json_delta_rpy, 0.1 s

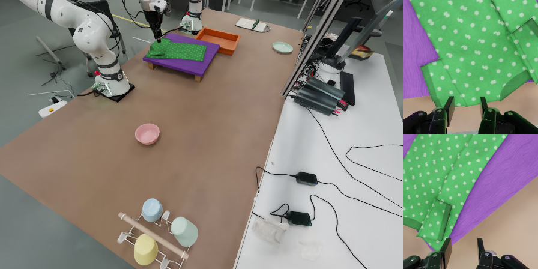R 128 -226 249, -1 18 -98, 84 -53 -11, 40. L -35 -13 184, 4 -4 -100, 1 -100 4, 40. Camera 831 -1084 771, -21 54 -82, 89 45 6

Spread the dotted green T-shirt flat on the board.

{"right": {"position": {"x": -14.2, "y": 6.5, "z": -7.9}, "rotation": {"roll": -1.8, "pitch": 0.5, "yaw": -2.9}}, "left": {"position": {"x": -2.7, "y": 10.9, "z": 0.6}, "rotation": {"roll": 0.2, "pitch": 0.3, "yaw": 3.3}}}
